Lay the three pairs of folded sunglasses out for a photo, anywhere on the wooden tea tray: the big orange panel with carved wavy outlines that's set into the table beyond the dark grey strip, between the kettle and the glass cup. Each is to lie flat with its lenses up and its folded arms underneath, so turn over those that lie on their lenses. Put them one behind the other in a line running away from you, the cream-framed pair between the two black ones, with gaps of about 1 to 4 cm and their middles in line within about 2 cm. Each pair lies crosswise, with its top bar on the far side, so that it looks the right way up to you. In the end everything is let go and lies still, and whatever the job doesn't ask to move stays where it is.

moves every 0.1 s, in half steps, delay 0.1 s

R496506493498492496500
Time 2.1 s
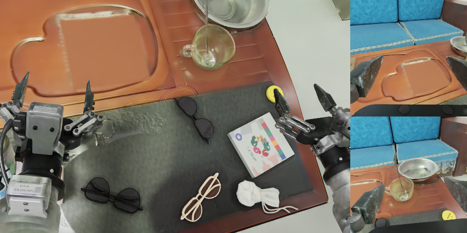C565 R604650332481530594598497521089e639622172 L497646321505526596600498496088e487623158

R491512487497486490500
R487524475495474482500
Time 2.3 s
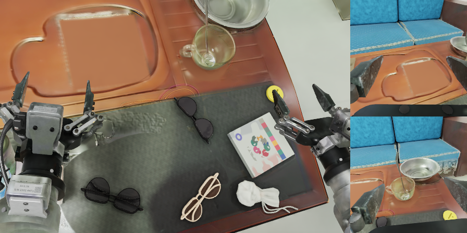C565 R603651331478531593597496524089e641621172 L497646321505526596600498496088e487623158

R481532467493466479500e590458516
R484540461493460474495e601450524
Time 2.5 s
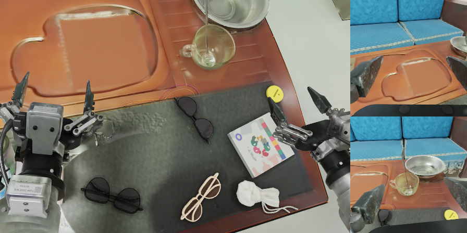C565 R601653328471534590594491534089e647618173 L497646321505526596600498496088e487623158

R478542457492456472495
R480544457491456471494
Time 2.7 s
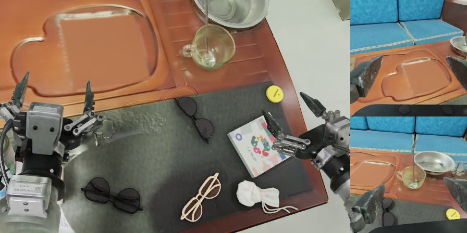C565 R598657324461539584586484548087e657614176 L497646321505526596600498496088e487623158

R478542457491454471500
R480542457494454471495
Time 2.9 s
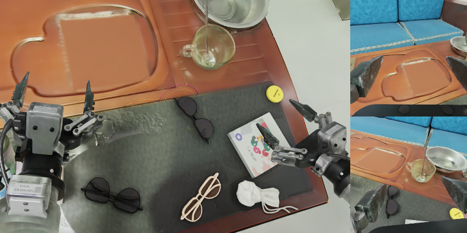C565 R595661320452545575576477561084e665609180 L497646321505526596600498496088e487623158

R481542460494456471500
R478542457492456472495
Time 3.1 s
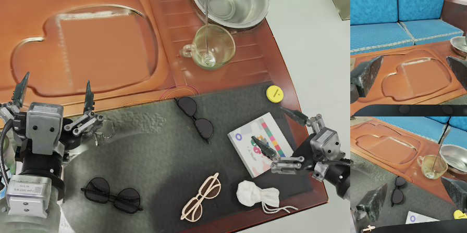C565 R593665315446552566562472573081e673605185 L497646321505526596600498496088e487623158

R476540458492454472500
R477540460491454471500
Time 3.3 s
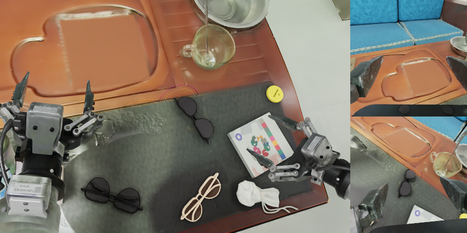C565 R591669311441559555547469583079e679602192 L497646321505526596600498496088e487623158

R478540462494456471500
R477538460495454473495
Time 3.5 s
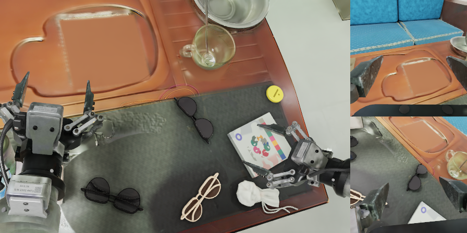C565 R588674306440567544530467590078e684599200 L497646321505526596600498496088e487623158

R476540458492454472495
R479538464492456472494
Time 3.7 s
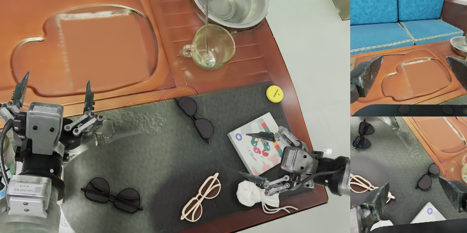C565 R586678301440574532511468594075e686598209 L497646321505526596600498496088e487623158

R475534466495456473500
R474536464495456473495
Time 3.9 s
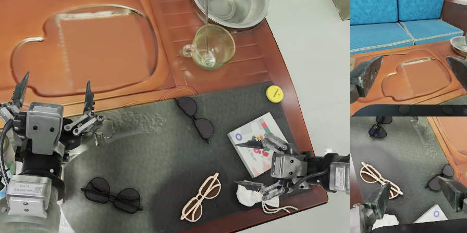C565 R584682297444580521493470595072e687600217 L497646321505526596600498496088e487623158

R473534465493456474500
R470534464493456474500
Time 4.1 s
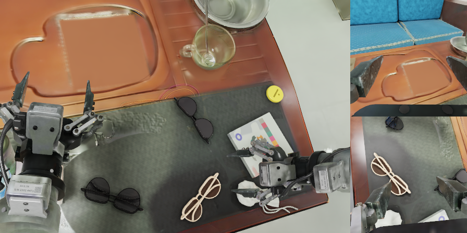C565 R582686292450586510474475593070e685603224 L497646321505526596600498496088e487623158

R469534467494456476500
R465534464492454477495
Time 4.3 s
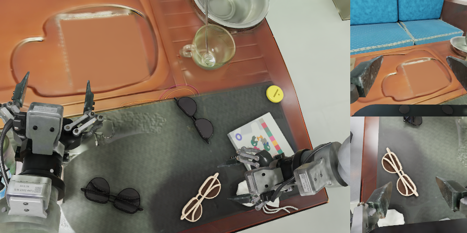C565 R580690288458591500458480588068e682608231 L497646321505526596600498496088e487623158

R467534463491454475495
R470530468493460479495
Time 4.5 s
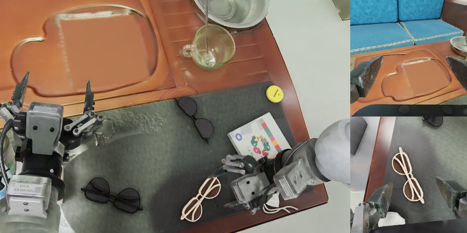C565 R578694284468594491442488581066e676614238 L497646321505526596600498496088e487623158

R472526472495466482500e458516583
R481520481497476486500e475496574
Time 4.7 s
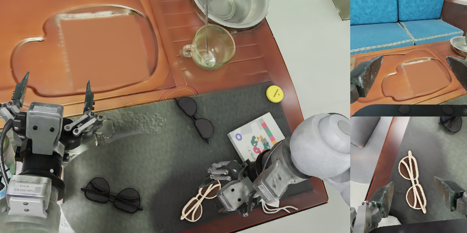C565 R575697280476596485431494572063e671618246 L497646321505526596600498496088e487623158

R492514489499484489500
R498508496499492494500
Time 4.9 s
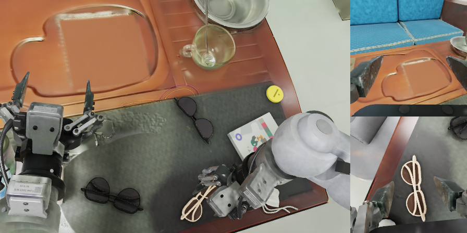C565 R574699278482597483426498567063e669617252 L497646321505526596600498496088e487623158

R499502498e498494514
Re503492510
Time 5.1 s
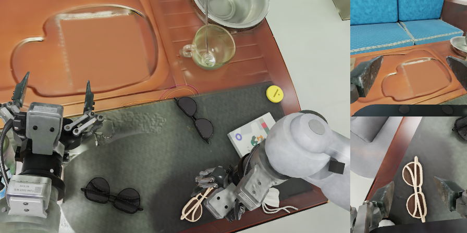C565 R573699278484597482424500565063e667618254 L497646321505526596600498496088e487623158

hold
hold
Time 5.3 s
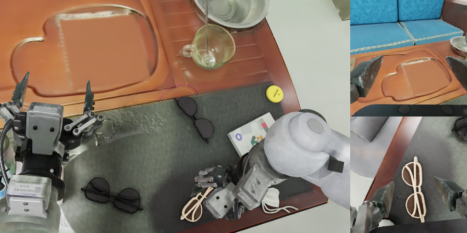C565 R573699278484597482424500565063e667617255 L497646321505526596600498496088e487623158

hold
R502524499
R501546497
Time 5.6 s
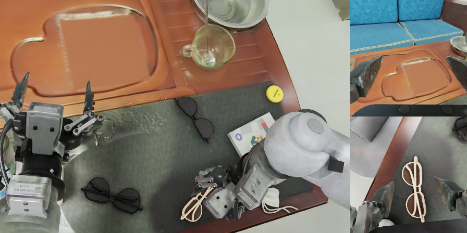C565 R573700278484597482424499565063e667617255 L497646321505526596600498496088e487623158

R503560492498498501500e497498508
R500562491e496498513
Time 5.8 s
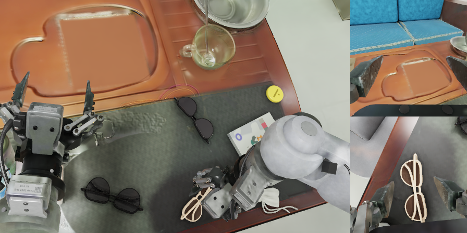C565 R573705278483597482424499565063e667617255 L497646321505526596600498496088e487623158

R506548499
R504532498
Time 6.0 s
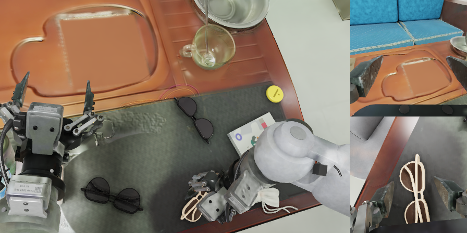C565 R574710278483597482424499565063e667617256 L497646321505526596600498496088e487623158

R497516499
R499510498e500492513
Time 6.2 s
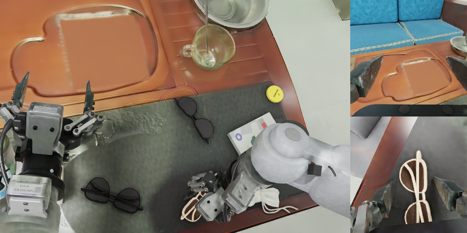C565 R574713278483597482424499565063e666618256 L497646321505526596600498496088e487623158

R499504498e501492515
R504502503
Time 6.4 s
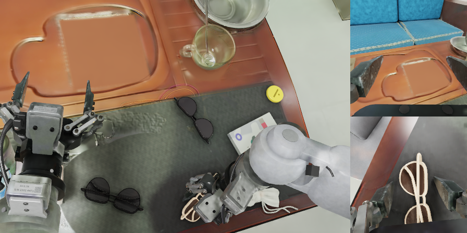C565 R573714277483597482424499565063e666617257 L497646321505526596600498496088e487623158

hold
hold
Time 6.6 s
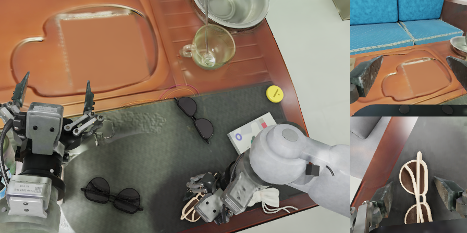C565 R573714277483597482424499565063e666617257 L497646321505526596600498496088e487623158

hold
R500500500502500499460
R500500500502500499460
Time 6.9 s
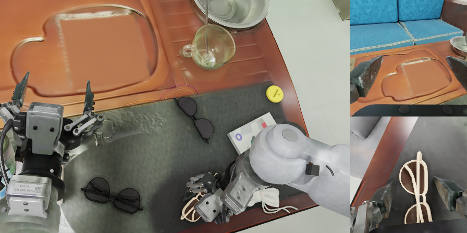C565 R573714278483597482424499565058e666617257 L497646321505526596600498496088e487623158

R503502496499500498460
R504500498499498498460
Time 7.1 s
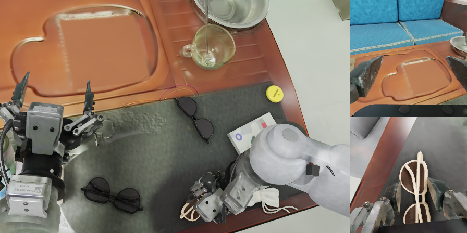C565 R573713278483597482424499565042e667617258 L497646321505526596600498496088e487623158

R503500496499498498460
R501500497500500500460
